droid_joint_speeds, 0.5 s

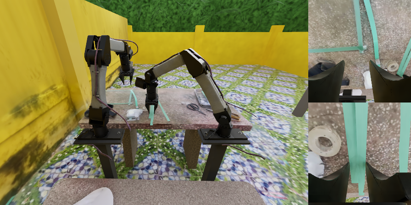R joints 60 126 96 -55 11 64, 214 57 15, 21 -3 -98, -7 -100 1, 29. L joints -11 107 98 -62 -4 -10, 388 236 150, 32 0 -95, -1 -100 -1, 46. Camera -501 42 469, 88 0 -48, 0 -100 0

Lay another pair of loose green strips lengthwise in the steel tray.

[0.02, -0.05, 0.17, -0.18, 0.05, 0.02, 1.00, 0.00, 0.00, 0.00, 0.00, 0.00, 0.00, 0.47]
